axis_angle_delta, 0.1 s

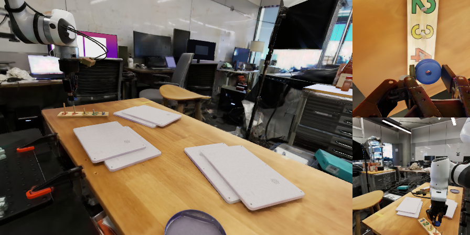R 352 370 94, 0 -2 -100, -51 -86 1, 38. Camera 107 -541 333, 67 66 -34, 72 -69 8

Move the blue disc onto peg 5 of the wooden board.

position: -0.1 0.0 0.0; rotation: 0.83 0.29 0.49 1.1; gripper: 0.0
